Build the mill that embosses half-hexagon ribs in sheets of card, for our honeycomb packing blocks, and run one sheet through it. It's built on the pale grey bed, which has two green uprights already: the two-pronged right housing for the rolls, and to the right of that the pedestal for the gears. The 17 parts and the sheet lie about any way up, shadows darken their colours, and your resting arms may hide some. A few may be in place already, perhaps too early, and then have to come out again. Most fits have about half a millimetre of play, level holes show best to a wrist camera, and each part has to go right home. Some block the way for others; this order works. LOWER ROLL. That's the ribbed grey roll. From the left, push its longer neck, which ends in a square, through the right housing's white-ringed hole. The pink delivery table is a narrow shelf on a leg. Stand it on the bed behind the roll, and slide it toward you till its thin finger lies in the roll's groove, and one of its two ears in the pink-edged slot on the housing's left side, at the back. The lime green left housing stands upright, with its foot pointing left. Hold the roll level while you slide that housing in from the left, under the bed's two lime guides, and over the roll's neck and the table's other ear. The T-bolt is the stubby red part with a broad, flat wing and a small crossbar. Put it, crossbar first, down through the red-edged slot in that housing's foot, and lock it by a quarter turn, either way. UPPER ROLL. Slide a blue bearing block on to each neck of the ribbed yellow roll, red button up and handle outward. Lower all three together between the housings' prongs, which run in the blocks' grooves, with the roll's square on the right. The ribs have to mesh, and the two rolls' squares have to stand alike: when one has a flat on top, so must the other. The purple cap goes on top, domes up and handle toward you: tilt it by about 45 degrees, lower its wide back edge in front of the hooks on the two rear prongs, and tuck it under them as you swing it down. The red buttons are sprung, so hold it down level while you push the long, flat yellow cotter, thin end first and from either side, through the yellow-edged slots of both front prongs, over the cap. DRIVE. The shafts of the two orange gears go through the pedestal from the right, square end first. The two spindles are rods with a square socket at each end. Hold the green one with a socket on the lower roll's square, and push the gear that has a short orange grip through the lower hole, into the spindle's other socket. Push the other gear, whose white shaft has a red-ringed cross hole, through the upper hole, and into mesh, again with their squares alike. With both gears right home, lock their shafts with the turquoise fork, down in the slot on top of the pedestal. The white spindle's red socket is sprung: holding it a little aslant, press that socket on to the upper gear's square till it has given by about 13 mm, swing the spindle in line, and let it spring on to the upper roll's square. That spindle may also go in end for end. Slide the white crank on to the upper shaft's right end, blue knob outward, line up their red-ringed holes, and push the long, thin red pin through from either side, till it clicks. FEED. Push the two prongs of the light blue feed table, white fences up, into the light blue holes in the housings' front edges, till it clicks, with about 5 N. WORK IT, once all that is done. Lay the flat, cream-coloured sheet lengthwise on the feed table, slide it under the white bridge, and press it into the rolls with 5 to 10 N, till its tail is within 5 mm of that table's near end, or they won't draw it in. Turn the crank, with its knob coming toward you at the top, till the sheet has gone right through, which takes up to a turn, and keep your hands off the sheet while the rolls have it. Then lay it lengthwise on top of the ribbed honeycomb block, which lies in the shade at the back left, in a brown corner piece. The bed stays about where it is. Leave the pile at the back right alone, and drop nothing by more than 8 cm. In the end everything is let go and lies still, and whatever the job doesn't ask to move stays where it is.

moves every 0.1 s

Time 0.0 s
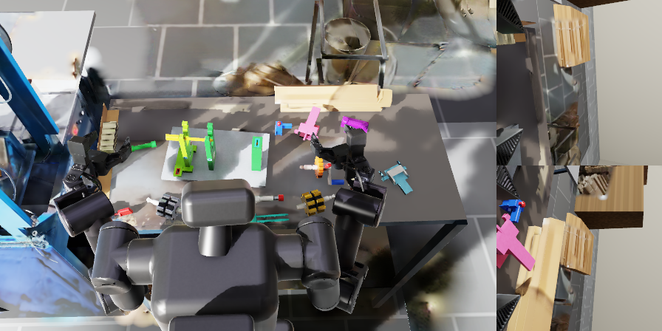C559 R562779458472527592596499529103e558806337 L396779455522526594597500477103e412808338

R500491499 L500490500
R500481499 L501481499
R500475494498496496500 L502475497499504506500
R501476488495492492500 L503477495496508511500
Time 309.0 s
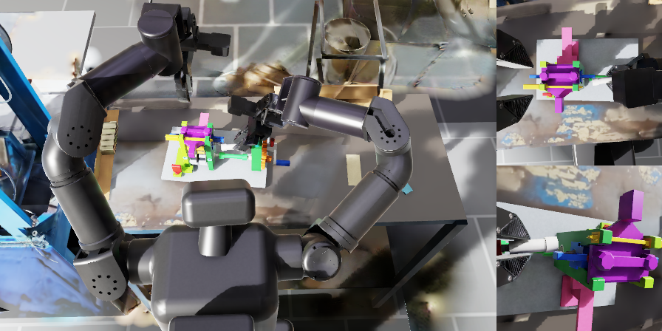C559 R490789446451587507505495600018e582706390 L458730448499600499490498400033e413675379

R498499504501508500490
R495499505502503500490
R500500500500500500490
R500500500
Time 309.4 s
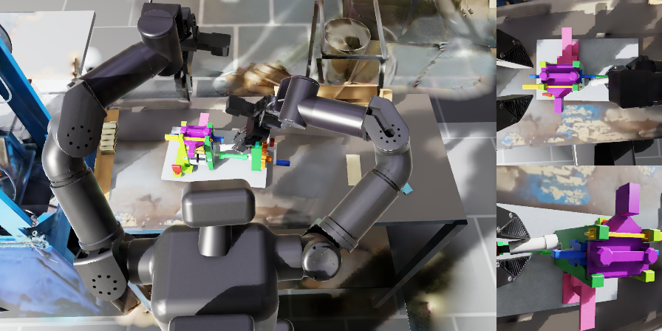C559 R489789446451587509508495600019e582706390 L458730448499600499490498400033e413675379

hold
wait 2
R502500502500501500490
R502500504501502500490
R503500505
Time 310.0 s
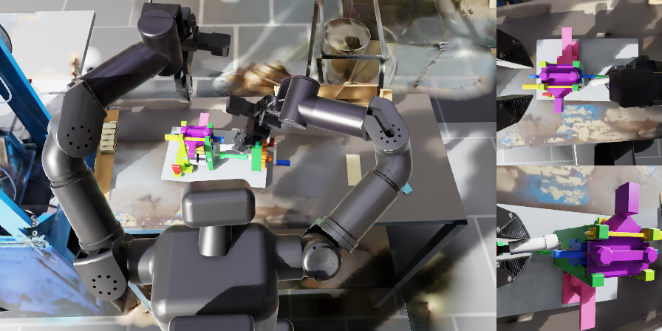C559 R489789446451587509509495599019e582706390 L458730448499600499490498400033e413675379

R503499506
R501499506
R499498506
R499498507498502500490
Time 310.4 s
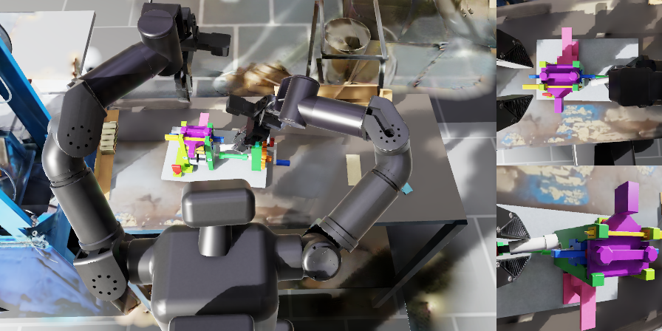C559 R489789446451587508510496599019e582706390 L458730448499600499490498400033e413675379

R500499508496502501490
R500499508
R500500507
R500500500500500500490
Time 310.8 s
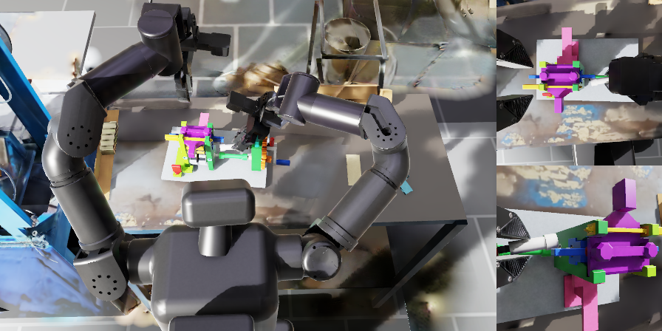C559 R489789446451587504510501599019e581706391 L458730448499600499490498400033e413675379

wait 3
R501500502502500500490
R502499503504500500490
R502499504506499499490
R503499505506499499490
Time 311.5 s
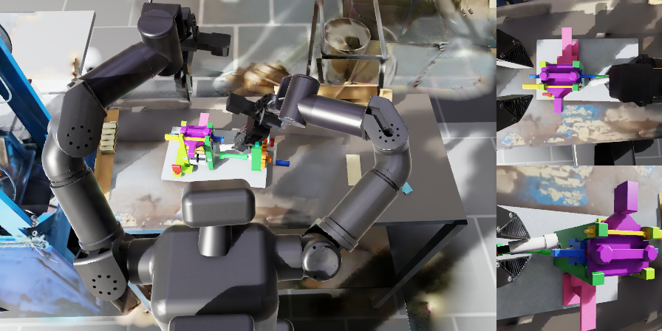C559 R489789446451587507509497600019e581706390 L458730448499600499490498400033e413675379

R501498505504500500490
R499497505
R499498506497501500490
R500498507493501500490
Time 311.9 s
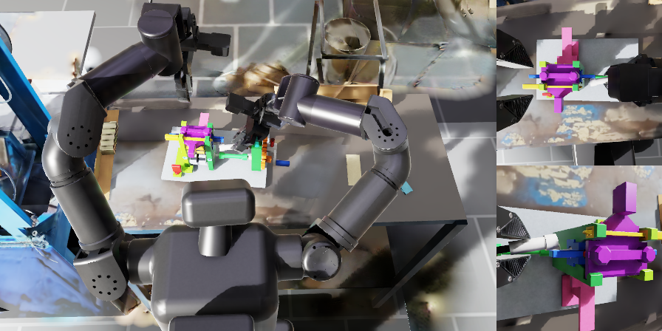C559 R489789446450587505509500600019e581706391 L458730448499600499490498400033e413675379

R501500507496501500490
R502501507
R502501506506501499490
R502501506511501499490
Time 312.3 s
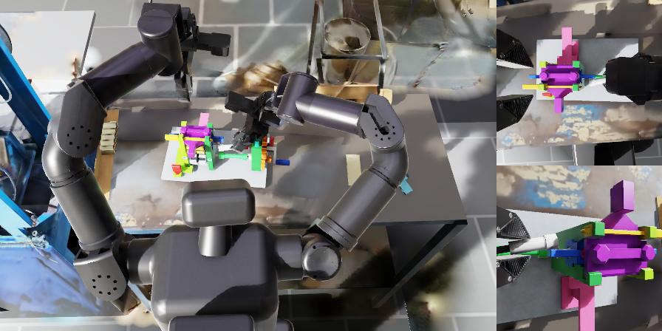C559 R488790446450587505509499600019e580706391 L458730448499600499490498400033e413675379

R503500504513501499490
R503499503513501499490
R503498504508501499490
R503497504503500499490
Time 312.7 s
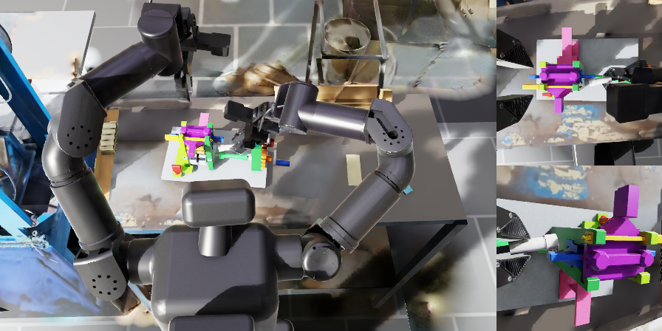C559 R488790446451586516509487599019e583706389 L458730448499600499490498400033e413675379

R503498505497500500490
R502499506492501500490
R500499506495501500490
R499499506
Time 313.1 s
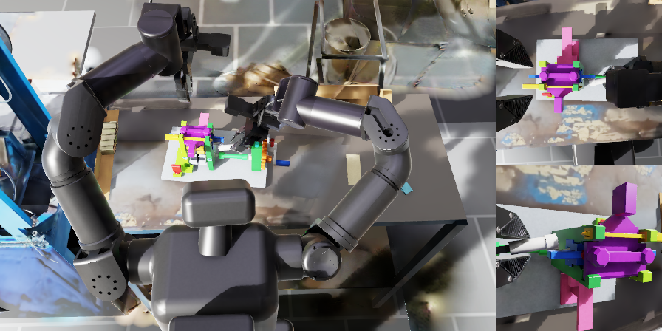C559 R488789446451587509509495599019e581706390 L458730448499600499490498400033e413675379

R500499506
R500499506
R501498506
R501498506
R501498506
R501498506
R501498506
R501498506
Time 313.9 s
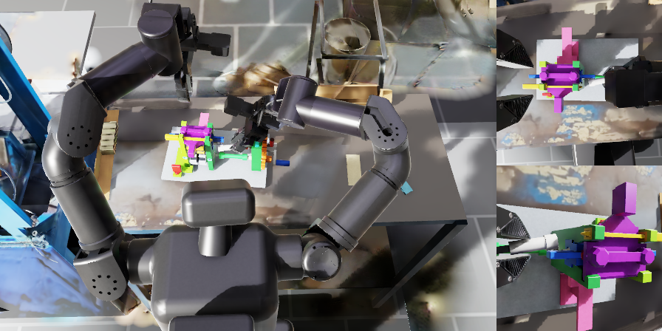C559 R488790446451587509509495599019e581706391 L458730448499600499490498400033e413675379

R501498505501495500490
R501498503501489499490
R501499502500488499490
R502500501500489500490
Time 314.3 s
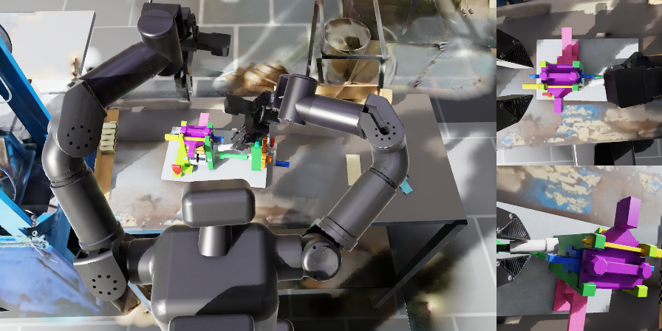C559 R488789446451587501494495600017e580706391 L458730448499600499490498400033e413675379

R505500502500493500490
R507501502
R507500502
R507500502
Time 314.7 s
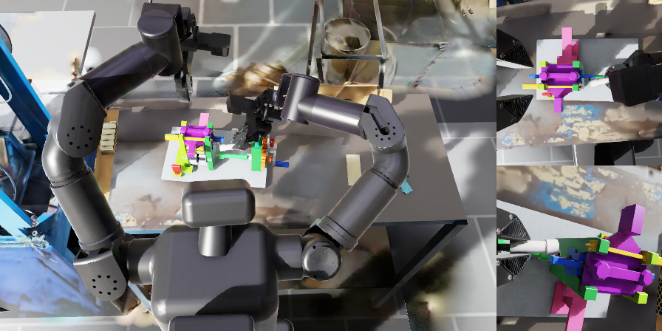C559 R490789446450587499490496599016e581707391 L458730448499600499490498400033e413675379

R508500502
R508500502
R507500502
R505500502
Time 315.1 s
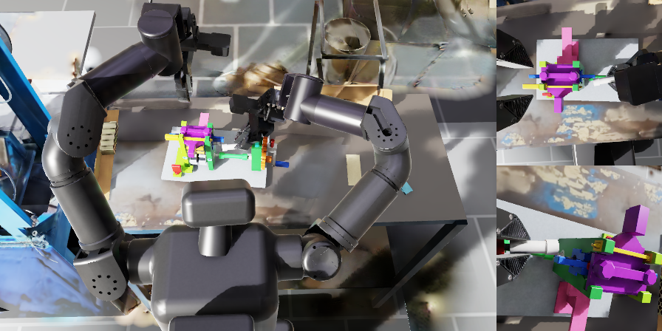C559 R491789446450587499490496599016e582707391 L458730448499600499490498400033e413675379

R504500502
R503500502
R503500502
R503500501
R502500501
R502500502
R502501502
R502501502
R503501503501504500490
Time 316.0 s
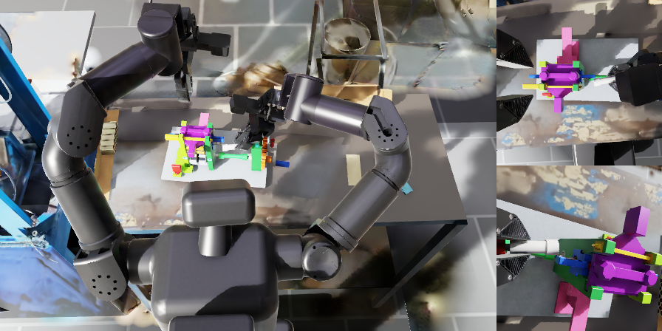C559 R491789446450587499490495599017e582707390 L458730448499600499490498400033e413675379

R504501504501508500490
R503500503500511500490
R503500503500511500490
R503500503500510499490
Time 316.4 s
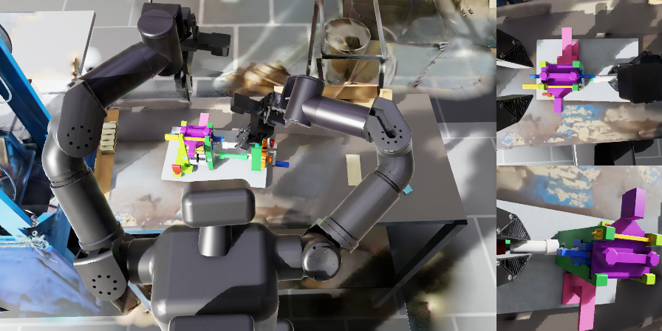C559 R492789447450586506504495600017e583707389 L458730448499600499490498400033e413675379

R503500502500509499490
R503501501501505499490
R503501501
R503501501
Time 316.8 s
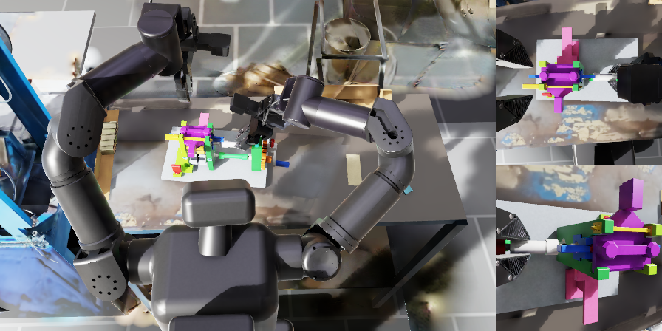C559 R492789447450586510510494599017e583706389 L458730448499600499490498400033e413675379

R503501501
R503501501
R503501501
R503501501
R503501501
R500501501
R497501501
R495501502
R493501501500499500490
R496501501
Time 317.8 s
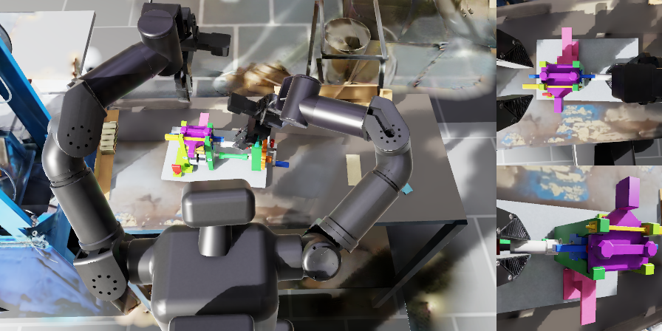C559 R490789448451586510510494599017e582706390 L458730448499600499490498400033e413675379

R495500501
R494500501
R495500501
R498500501
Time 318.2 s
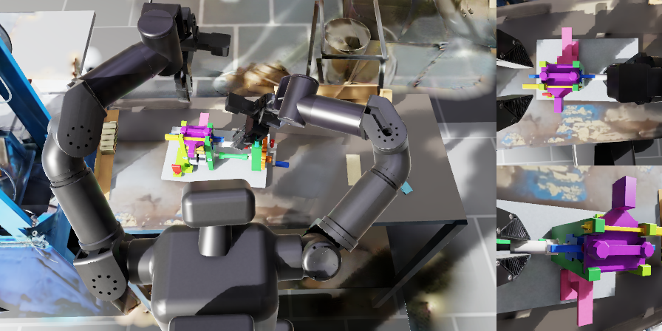C559 R488789448451586509509494599017e581706391 L458730448499600499490498400033e413675379

hold
hold
R499500501500500500521
R499500501500500500521
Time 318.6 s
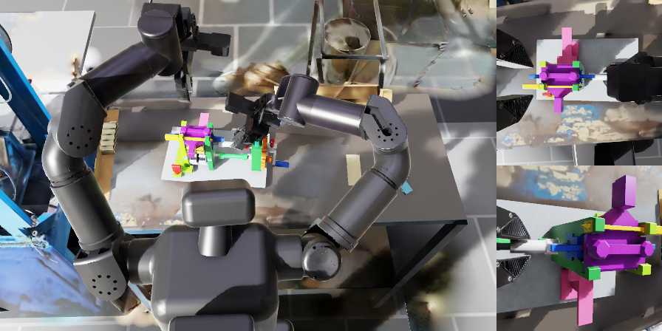C559 R489789448451586510510494599024e581706391 L458730448499600499490498400033e413675379

R499500500500500500517
R499501498499500500506
R499501498
hold
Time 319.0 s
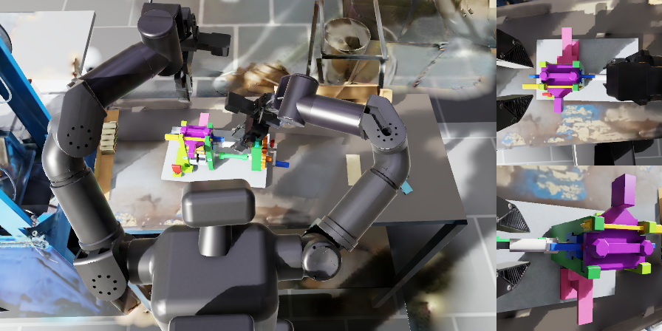C559 R488789448451586509510495599035e581706390 L458730448499600499490498400033e412675379

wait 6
R505492499 L500490500499500497500
R509484498 L500480500499500494500
R515472499503498499500 L493491503499500490500
R517467499504495498500 L485507506499499488500
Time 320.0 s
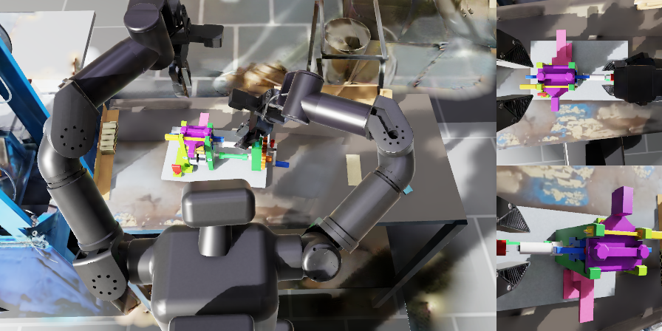C559 R492782447452587508507494600035e583703387 L457726448509600498490499401033e408677379

R517468499504495499500 L482515507499499488500
R517472499504493498500 L484524505498500489490
R518475498505490497500 L485531504498500489490
R518475498506490497500 L484536504498499489492
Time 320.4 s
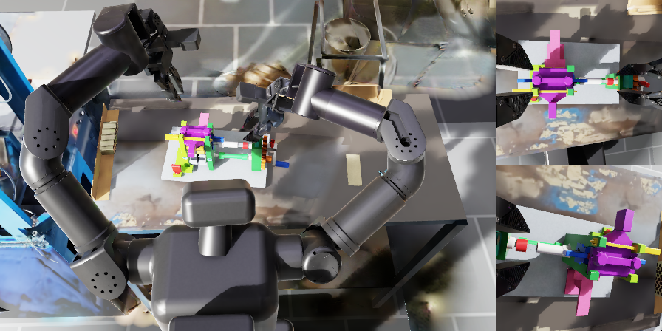C559 R500772446454589507495489599035e587700382 L451736451524597497490499401025e395683380

R513483499504494498500 L488525502498500492500
R517491498504493498500 L488525502498500492490
R525496496505490497500 L488530504499500490491
R530497495505490497500 L484536504498499489493
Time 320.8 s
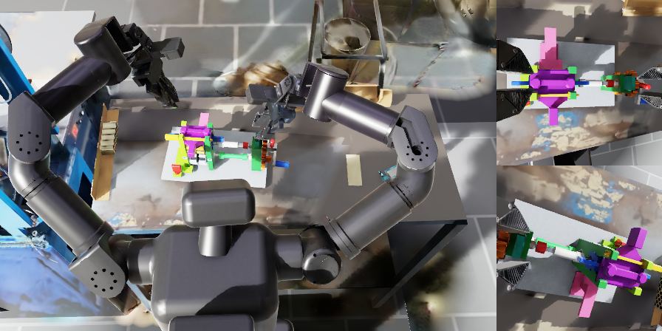C559 R508769445457590507482483597035e592701377 L446746453536593496489500401016e385691380

R520498496503494498500 L488526502498499493500
R520501496503494498507 L488526502498499492492
R525503495504490497507 L488530504499500490493
R530504495505490498505 L483537504497499489495
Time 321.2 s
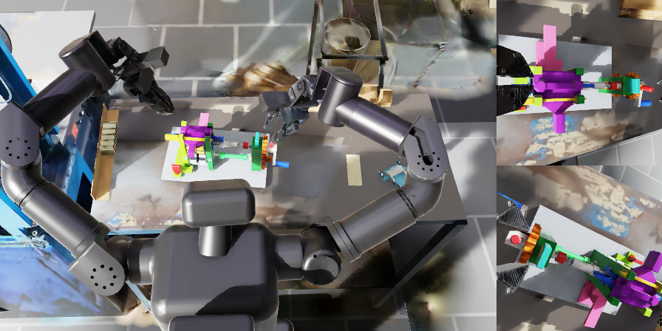C559 R518769443460591507469480593041e597704372 L442756454547588495489500401008e377700379

R520502497503494499500 L488527502497499493500e483528501
R520503496503494498506 L488527503498499493492e484529501
R525504496505491497506 L489530503499500490493
R529505494505490497500 L483538504498499489500
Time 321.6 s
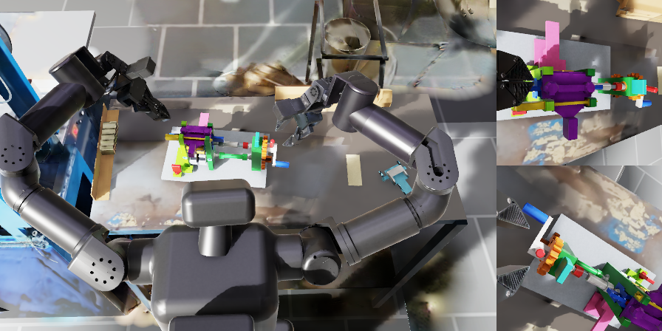C559 R527771441463593507458476587046e602709367 L437767456557582494489500401000e371711379

R520503496503493498500 L487528503498499492500
R520503497503493499506 L489529503497499492500
R526504496504491498506 L490531504498499491500
R531506496504491497500 L485540504498498490500
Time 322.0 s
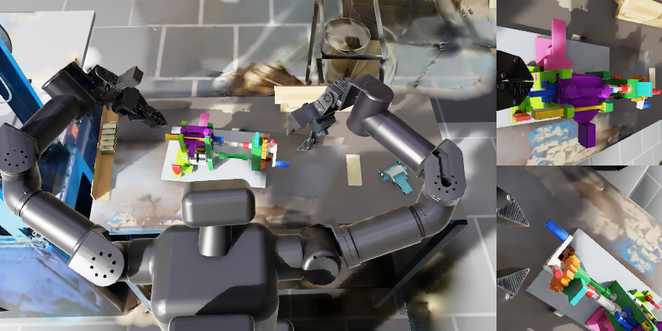C559 R537773439466594507446474580051e606714362 L433778458567574493489501401000e368719380

R520503498503494498500 L489529501498499493500
R521503497504493498506 L498530500497499492500
R528505496505490497505 L508532501498500490500
R532506496505490497500 L508540499497499490500e503534507
